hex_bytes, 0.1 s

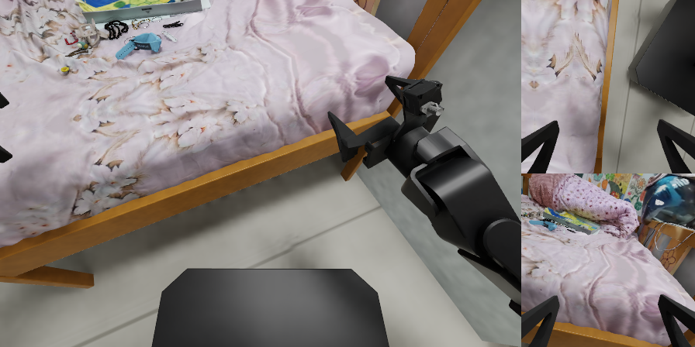R 158 261 274, -41 5 91, 85 -33 41, 99. L -333 226 194, 22 97 12, 50 0 -87, 99. Base. Camera 401, 0 87 48, 100 0 0

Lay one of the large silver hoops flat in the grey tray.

80080080080080080001F8008008008008008000198367DC7EE
